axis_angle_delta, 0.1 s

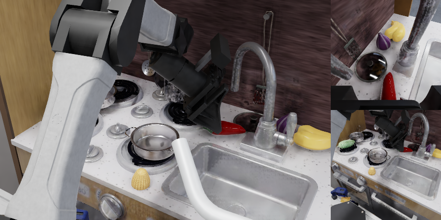R 514 3 96, 38 -67 -63, -88 -47 -3, 43. Camera -161 -281 584, 72 44 -53, 52 -86 0

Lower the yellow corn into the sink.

position: -2.1 1.5 4.5; rotation: 0.31 -0.11 0.95 8.9; gripper: 4.4
